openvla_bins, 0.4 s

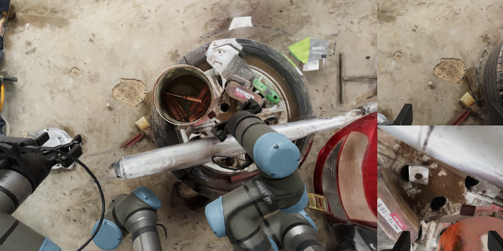R 122 -37 704, -14 -29 95, -77 63 8, 88. L -333 28 603, 10 -51 85, 99 6 -8, 88. Camera 990, -4 6 -100

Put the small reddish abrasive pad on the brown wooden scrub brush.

127 127 129 127 127 131 255 128 128 128 128 128 128 255
